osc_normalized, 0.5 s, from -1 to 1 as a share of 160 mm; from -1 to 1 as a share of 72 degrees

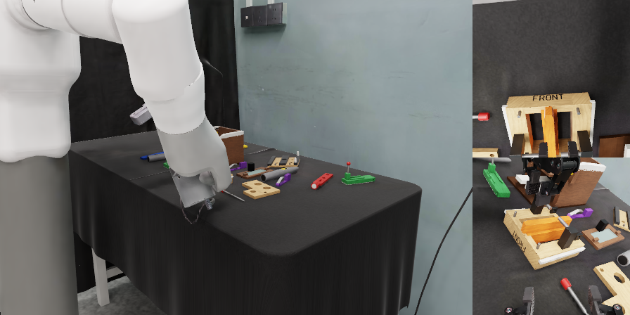R 318 -223 60, 65 71 -28, 76 -54 37, 53. L 368 -86 93, 17 -1 -98, 2 100 0, 20. Camera -209 -975 360, 61 75 -26, 77 -63 -1

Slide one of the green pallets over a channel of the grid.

[0.000, 0.000, 0.000, 0.000, 0.000, 0.000, -0.53, 0.159, 0.783, 0.029, 0.007, 0.179, -0.024, 0.41]
